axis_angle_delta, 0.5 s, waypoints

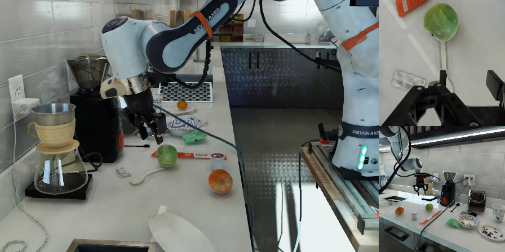R 619 114 132, -17 -30 -94, -82 57 -3, 57. Camera 437 1143 490, 7 -95 -30, -100 -7 0

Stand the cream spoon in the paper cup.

position: 5.2 2.8 -8.2; rotation: -0.14 0.57 0.81 4.6; gripper: 5.7
